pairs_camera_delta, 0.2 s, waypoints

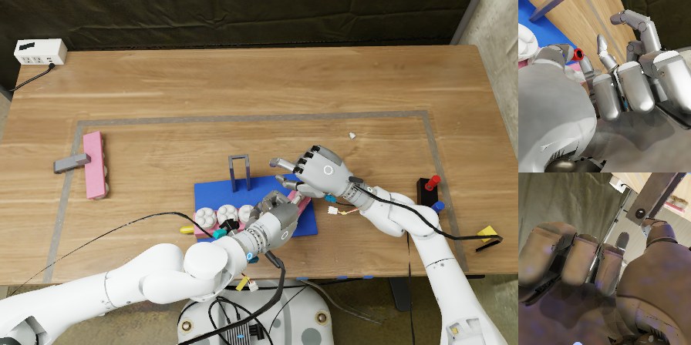R 39 -4 963, -70 -15 70, 34 80 50, 22, tips -62 -148 226, -58 -179 227, -31 -146 129, -10 -149 126, 9 -156 117. L 15 71 937, -24 -55 80, 95 -29 9, 10, tips -46 155 214, -47 175 217, -20 149 122, 1 151 118, 20 157 110. Camera 1036, 0 -42 -91

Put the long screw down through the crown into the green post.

R: position x=+0 y=+0 z=+0 grip=+3 thumb thumb_x=+0 thumb_y=-1 thumb_z=+0 index index_x=+0 index_y=+1 index_z=+0 ring ring_x=+0 ring_y=+0 ring_z=+0 | L: position x=-1 y=+4 z=+8 rotation rx=-0.2 ry=-0.1 rz=-0.1 grip=-10 thumb thumb_x=+0 thumb_y=+0 thumb_z=+0
